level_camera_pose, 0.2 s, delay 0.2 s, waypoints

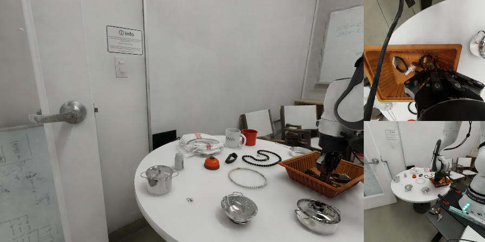R 502 351 573, 0 100 0, -89 0 -45, 5. Camera 403, 0 25 97, 100 -1 0
R626588393500600500411500455005

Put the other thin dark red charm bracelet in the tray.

R625589396500600500412500453002
